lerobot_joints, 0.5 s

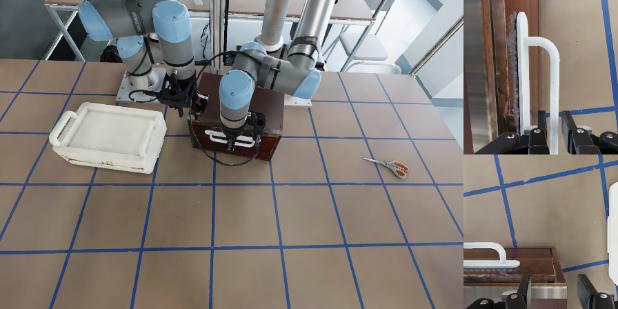R joints 110 -92 104 -104 -90 30, 405 -89 255, 0 0 -100, -18 -98 0, 48. L joints -111 -105 -96 -78 89 -100, 453 58 165, -17 3 -99, 97 -19 -17, 19. Camera 876 8 809, -50 7 -86, 3 100 6
{"right_j1.pos": 109.8, "right_j2.pos": -92.1, "right_j3.pos": 104.4, "right_j4.pos": -103.6, "right_j5.pos": -90.5, "right_j6.pos": 30.5, "right_grip.pos": 54, "left_j1.pos": -110.5, "left_j2.pos": -105.3, "left_j3.pos": -96.2, "left_j4.pos": -77.5, "left_j5.pos": 89.2, "left_j6.pos": -100.1, "left_grip.pos": 22}

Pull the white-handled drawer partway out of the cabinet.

{"right_j1.pos": 109.8, "right_j2.pos": -92.1, "right_j3.pos": 104.3, "right_j4.pos": -103.6, "right_j5.pos": -90.5, "right_j6.pos": 30.5, "right_grip.pos": 55, "left_j1.pos": -110.5, "left_j2.pos": -105.3, "left_j3.pos": -96.5, "left_j4.pos": -77.1, "left_j5.pos": 89.2, "left_j6.pos": -100.1, "left_grip.pos": 0}
